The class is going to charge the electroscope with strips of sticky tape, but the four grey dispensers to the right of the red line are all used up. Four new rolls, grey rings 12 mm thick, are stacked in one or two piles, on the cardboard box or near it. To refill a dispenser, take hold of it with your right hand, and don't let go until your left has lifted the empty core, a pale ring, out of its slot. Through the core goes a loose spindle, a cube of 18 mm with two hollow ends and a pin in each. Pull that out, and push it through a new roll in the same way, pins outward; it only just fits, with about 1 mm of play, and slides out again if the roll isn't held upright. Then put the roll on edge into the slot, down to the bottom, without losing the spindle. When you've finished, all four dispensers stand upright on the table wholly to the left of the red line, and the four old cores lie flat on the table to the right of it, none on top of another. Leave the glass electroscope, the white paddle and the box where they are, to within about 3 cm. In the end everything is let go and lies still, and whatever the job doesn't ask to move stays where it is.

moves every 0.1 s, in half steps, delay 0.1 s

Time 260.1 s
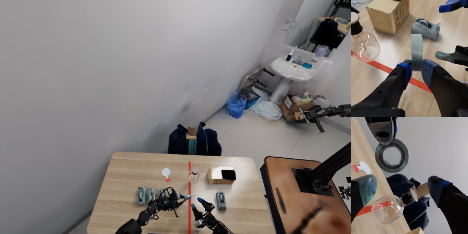C547 R527774334438484577551418524061e578754252 L512775336584541535538501407011e435741278

R546506505471522518500 L467536480494494508490
R546506507471522518500 L461542478493492510490
R544504506471520518500 L459544476493494510490
R544504506473520518500 L459544478493494510490
R546504507473522518500 L457546478493492510490
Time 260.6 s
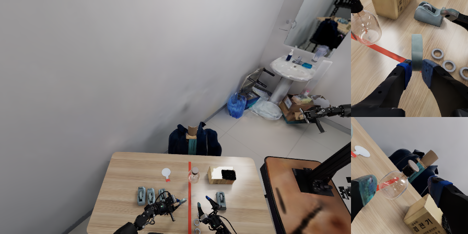C547 R538775337456497590569435531061e580752246 L504782333580547537542501409012e432738275

R546504507471522518500 L459546478493492510490
R544502508473522518500 L459546476491492511490
R544504508473522516500 L459544476491492511490
R544506506471520518500 L459544476493492510490
R546516505473520518500 L459546474493494510490
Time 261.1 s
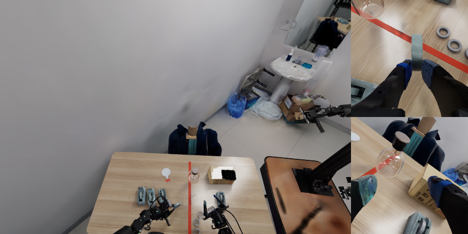C547 R550777339474515595584456530061e580749242 L495791329573555540548500412012e430735272

R548528503473522516500e488504493 L459546474493494510490
R548546501473522516500e484508495 L457544476493492512490
R548550501473522520500 L459544476493492512490
R550560499471522518505 L459544474493494510490
R550556503473524516505 L459544474493494510490
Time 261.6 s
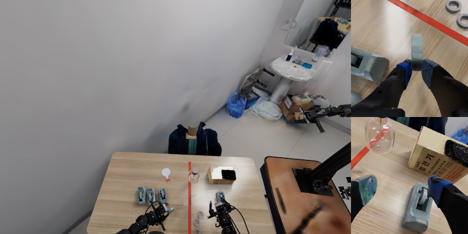C547 R562787339487536592594476522062e579750242 L486801324566563542554501416012e429733270

R548554503473522518505 L461542476493492510490
R542546504477520515500 L467534480492494508490
R534532504484514509500 L475526483494496504490
R524526503486512509500 L483518487496496504490
R522524501488510509500 L487516489
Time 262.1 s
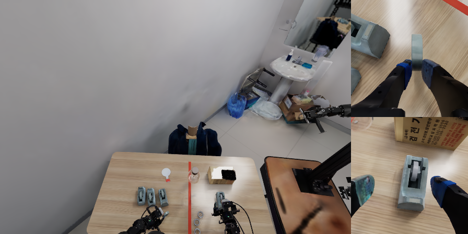C547 R572798339496554584599491510067e578752245 L478808321559568543558501418012e429733268

R520522503490510507500 L489514491
R518520501490508505500 L489512491
R512516501492506504500 L493510490496498502490
R510510501496504504500 L498508492
R510510501496504504500 L498506494
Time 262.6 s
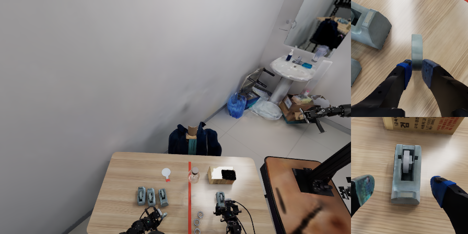C547 R576803339499560580600496504067e578753247 L475811319557570543559502419012e429733268

R510512501494506504500 L498506494
R510512501494506504500 L498508492
R508510502494504504500 L498508492
R506506502 L500506492
L500504496
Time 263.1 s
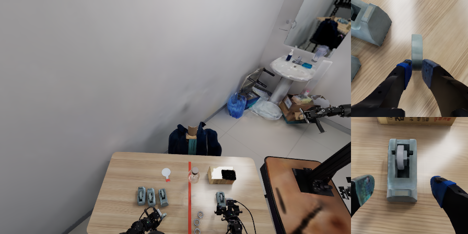C547 R578805339500563577600500501067e578754248 L475811319556571543559502419012e429733268

L500504496
L502502496
L504502496
L502502496
hold
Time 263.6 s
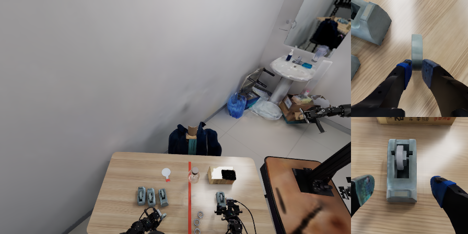C547 R578806340500564577600500500067e577754249 L475812319556571543559501419012e429733268

hold
hold
R498508494 L500502500
R493518488 L500504500
R493534488502498500500 L500510500
R491542488 L500512502
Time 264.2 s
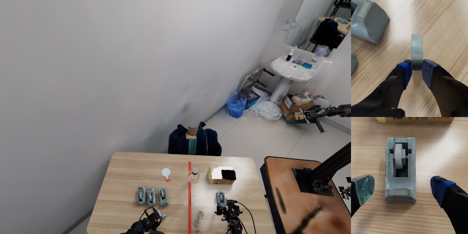C547 R578807339500563578600500500067e577754249 L475813318556571542559501419012e429733268

R493534490 L500508502
R494522500 L500504506
R496522502 L500504506
R496522500 L500504506
R496518500 L502502506
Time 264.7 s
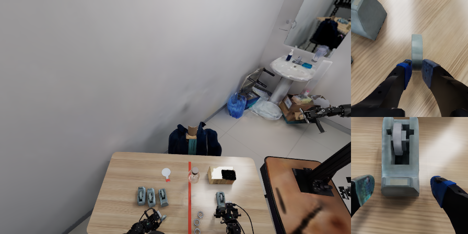C547 R578815337500564577600500500067e575755250 L474815317556571542559500419012e430735267

R496514502 L500502506
R496512502 L500502506
R496514502 L500502506
R496514500 L500502506
R494508500500498500460 L500500506502500500517
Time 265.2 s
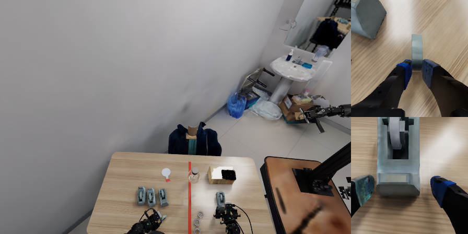C547 R578819337500564577600500500067e575756252 L474816317556571542559500419012e430736268

R494502500500498500460 L500498506502500502517
R496500502500500498460 L500498506502500502514
R500500502500500498460 L500498506
R502500502500502498460 L500498504
R502500502500500500460
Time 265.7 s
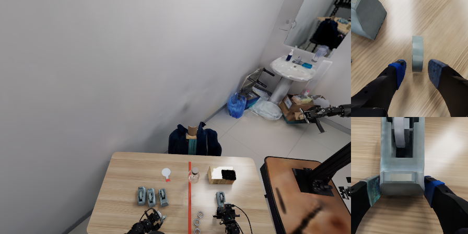C547 R577819337499563577600501501046e574756252 L474816318556571542559501419028e431736268

hold
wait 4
R498492500 L496492498
R498484500 L494484496
R480472501500496500490 L484466493498498500500
R462464506504494500490 L475454487496496500500
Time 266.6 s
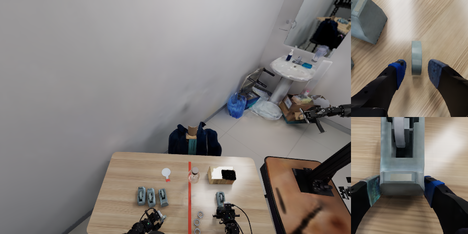C547 R576819337499565576600500501046e574756252 L475814318557570542559501419028e430734268

R439466511506490500490 L472454496494490504500
R425472516508488502490 L474462501490486505500
R423480512506488504490 L480468505492486504500
R423484512506488502490 L480470509492484504500
R425484516506488500490 L483472511490482505500
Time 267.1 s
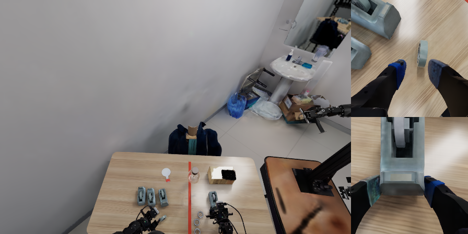C547 R563815337494566575600500509046e572757250 L470804318551574545568498426028e425723269

R417484519506488502490 L481470515490482505500
R441484517508492504490 L487480511494488504500
R441484517508492504490 L491486519494488504500
R435486518506490502490 L493488524490482503500
R419486518506488502490 L494480536492480502500
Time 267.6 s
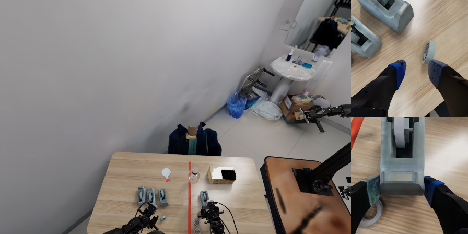C547 R548815338488566574599500516046e567759252 L467800321542579544578494437028e424718270

R437486513506490504490 L498482530498486502500
R443486513506492502490 L502490536496486502500
R435488516506492500490 L504498544492482502500
R417488519506490504490 L511494561494478500500
R435486516506492506490 L509492548498484498500
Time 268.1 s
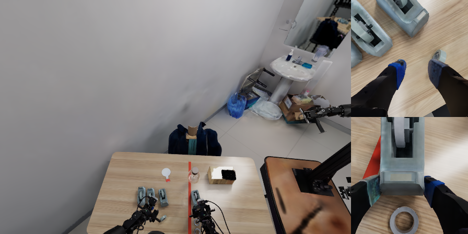C547 R533815340483566573597500523046e561760255 L466798328531585542586494449028e425722271

R443486517506496502490 L511492549500484498500
R437488517506498500490e482506531 L507498552494480502500
R415486519506494504490e476504539 L513498561494476500500
R435482518508494504490 L513494547500484498500
R441482521508498502490 L513498547496484498500
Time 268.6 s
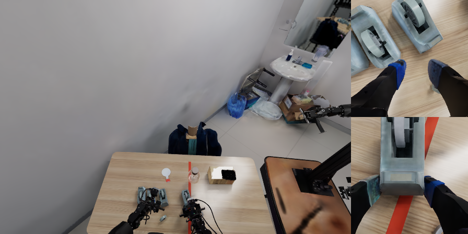C547 R518816341480567572596501526046e555762261 L467798339523588542593493464028e430734275

R433486522508500502490 L509504554490478503500
R425486520506498504490e468498540 L513498561494478502500
R435486520508498504490e478498539 L520496569494476500500
R451490523510498499490 L518500577488472503500
R467490518508498502490 L517496559494480500500
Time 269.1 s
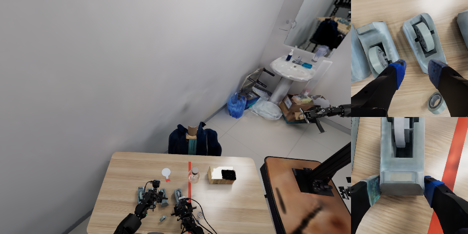C547 R506817343481567572597500525046e549762268 L468800351511592537598495484028e437742284

R477494511506498504490 L535496550496480498500
R489500511508498502490 L544506540488474503500
R491502511506498502490e503498518 L569512522486474501500
R493500510506498502490 L584508505490480501500e572530532
R494500508506498500490 L578510492492484500500e565528516
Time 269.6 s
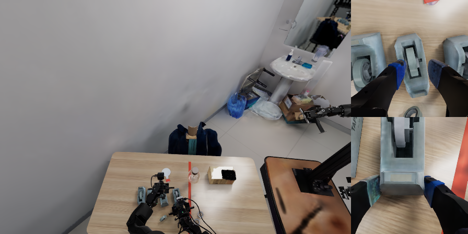C547 R503819344481566573597500525046e546761271 L477801359500596530600498506028e450747297

R496500506 L573512488492484496500
R494498504 L557514487492488498500
R496498504 L549512489494490500500
R496500504 L540506494496492500500
R496500504e509500514 L534506494496494498500
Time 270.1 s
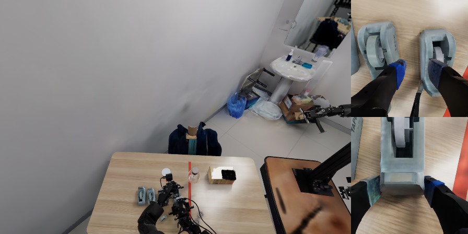C547 R502819345481565574597500525046e546761273 L490804357495597524598500518028e461751300

R498500502e509500514 L528506494496494496500
R494498502 L521510489494494498500
R494498502 L519510489494494498500
R494500502 L521508489496496498500
R494500500 L519508489496496498500
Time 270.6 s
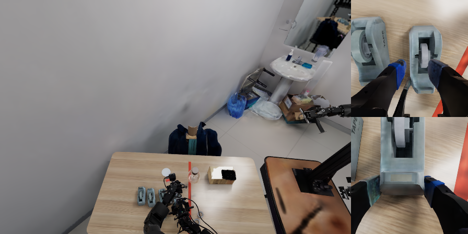C547 R502819345481564574597500524046e547761274 L495804357494597523598501521028e469753300

R496500500 L519510489496496498500
L514508491496496498500
L508508492
L502506494
L500506496
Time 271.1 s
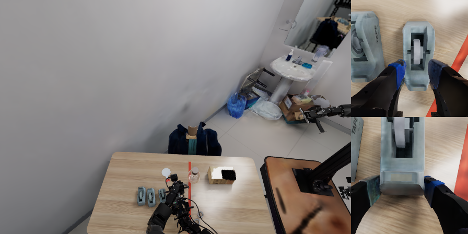C547 R502819345481564575597500525046e547761274 L498804356494597521597501523028e473754299

L500504496
L502504496
L502504498
hold
hold
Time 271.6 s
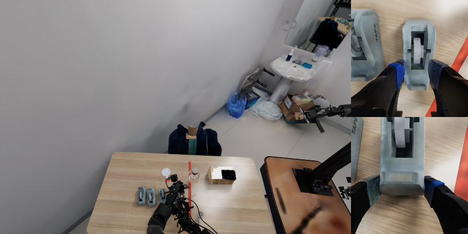C547 R502819345481564575597500525046e547761274 L498805356494598520597501524028e473755299

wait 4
L502506500
L502512502498500498500
L502510502
L502510502
L504510504e520504495
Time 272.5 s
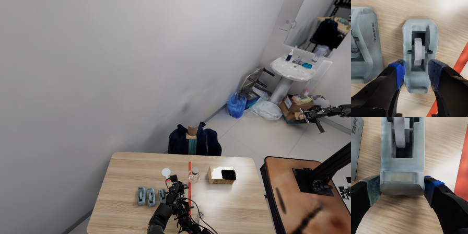C547 R502819345481564575597500525046e547761274 L498807356494598519597501524028e474755299

L504512504e524504495
L506514498
L504512496
L502506500500500500479
L500502500500500500479
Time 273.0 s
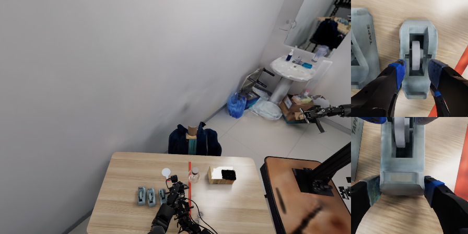C547 R502819345481564575597500525046e547761274 L499810356495598519597501524023e477755298

L500500500500500500489
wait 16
L500498500
L498496500
L498494500500500500491
L496492500500500500491
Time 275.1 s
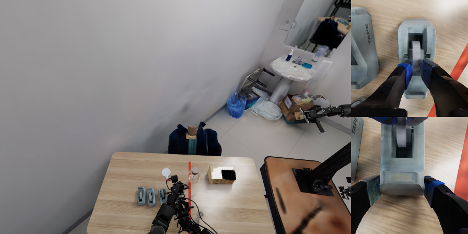C547 R502819345481564575597500525046e547761274 L499809356495598519597500524009e477755298

L496494500500500502492
L496498500
hold
hold
hold
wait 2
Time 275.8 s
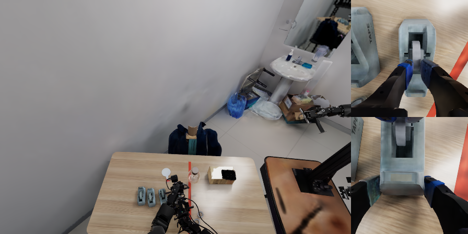C547 R502819345481564575597500525046e547761274 L499809356495598519597501524009e477755298

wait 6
L498500500
hold
L498498500
L498498500
hold
hold
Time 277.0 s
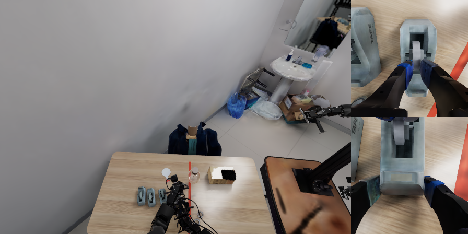C547 R502819345481564575597500525046e547761274 L498808356494598519597501524009e476755298

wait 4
L498498498
L498494498
L498492498
L498490498502500500492
L498486500504500500492e507506490
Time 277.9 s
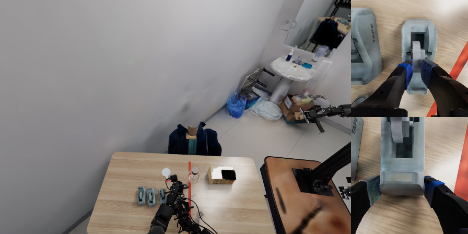C547 R502819345481564575597500525046e547761274 L498807356495598520597500524009e476756298

L498484498504500502492e509508487
L502484498506500500492
L504480498506500500492
L504480498506500500492
L502482498508502502492
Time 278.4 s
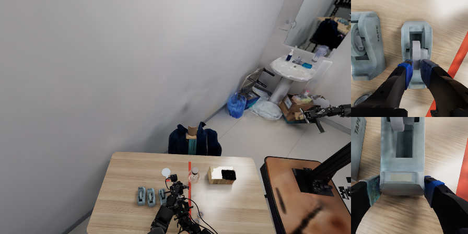C547 R501819345480564574597500526046e547761274 L498802356494597524597500523009e476757295

L500488496506502502492
L500494496e513506487
Le515506489
L508502496
L510502495
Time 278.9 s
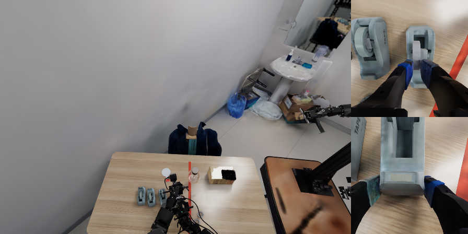C547 R501819345480564574597500526046e547761274 L496800356492596528597502523009e476758294

L506500498
L506500498
L504500500
hold
hold
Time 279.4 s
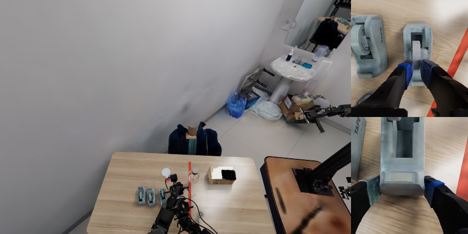C547 R501819345480564574597500526046e547761274 L497800356493596528597501523009e477758293

hold
R500500500500500500522
R500500500500500500522
R500500500500500500519
hold
hold
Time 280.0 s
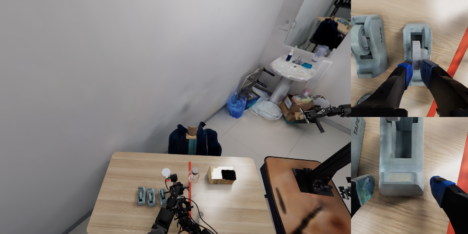C547 R502819346480564575597500526066e547761274 L497800356493596528597501523009e477758293

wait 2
R500496496502494502500 L500500498502502502492
R502492494506490502500
R505482488512482503500 L502500496506504500492
R505474482516474505500 L502498498508506502492
R507468478518470505500 L502498494510510501492
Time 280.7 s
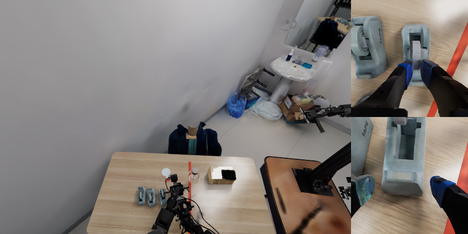C547 R501816345472559576594501534066e552761273 L498800356494595530598500522009e477758292

R509466475518468505500 L502498492514512501492e500512466
R515462477520468505500 L499496490516514501492e498514458
R521460479522468505500 L501498486516512499492
R535454484522474507500 L507494486516514497492
R547448487524478507500 L505494484514516499492
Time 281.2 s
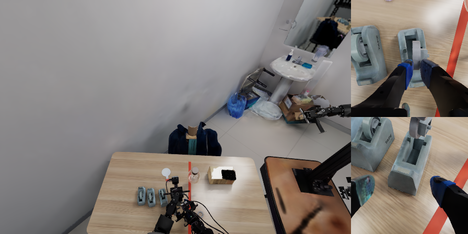C547 R505807340449543575582497557066e567760269 L499798355498590543599497510009e476761285

R542458492518484503500 L499496486508512502492
R544460496516486503500 L501496486506512502492
R546450495520484507500 L505490488508516500492
R546452497520486507500 L505490488508516500492
R544460498518486503500 L503488486508516502492
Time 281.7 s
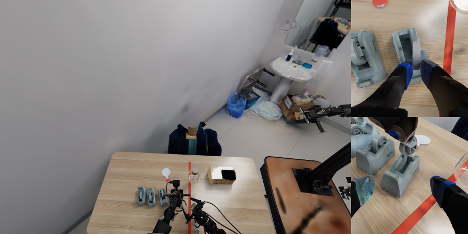C547 R515795339436527572573489568066e580755267 L500796353504586550600496498009e473762280

R538454496520482505500 L507486484510520501492
R524462497520484505491 L511482481510524499492
R512474499516488503491 L511480479508526500492
R498482498514486503486 L509478479506526502492
R494484498514486503491 L509476479506524502492
